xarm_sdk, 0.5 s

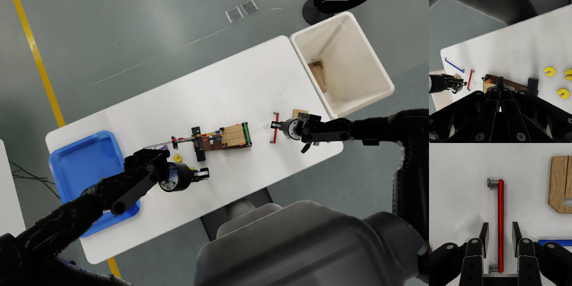R 313 -269 46, 29 -3 -96, -47 -88 -12, 30. L 223 87 237, -19 -48 -86, 10 86 -50, 0. Camera 235 51 926, 11 -4 -99, -33 -94 0
right.set_servo_cartesian([313.3, -269.5, 46.4, -173.1, -15.4, -29.8])
right.set_gripper_position(289)
left.set_servo_cartesian([223.5, 87.5, 237.4, -149.7, -6.4, 169.5])
left.set_gripper_position(0)

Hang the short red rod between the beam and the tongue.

right.set_servo_cartesian([313.8, -268.5, 23.3, -173.2, -15.0, -29.8])
right.set_gripper_position(295)
left.set_servo_cartesian([223.5, 87.5, 237.4, -149.8, -6.4, 169.5])
